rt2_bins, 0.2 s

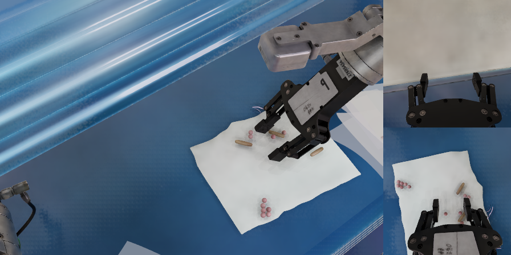R 419 -92 29, 20 59 -78, 95 -30 1, 39. L 569 235 119, 96 -13 -26, -13 -99 0, 70. Camera 172 210 563, 48 -34 -81, -57 -82 0

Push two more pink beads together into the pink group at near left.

0 128 125 123 127 128 132 110 128 128 128 128 128 128 0
